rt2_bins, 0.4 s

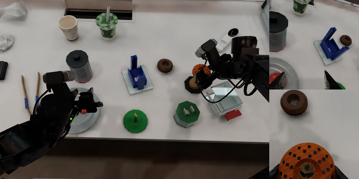R 418 -256 103, 46 34 -82, 61 -80 1, 64. L 286 135 193, 84 -23 -49, -7 -94 32, 49. Camera 8 -6 737, 47 -1 -88, 1 -100 2

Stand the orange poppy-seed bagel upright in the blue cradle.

0 126 137 140 142 119 145 83 139 86 133 106 160 116 114
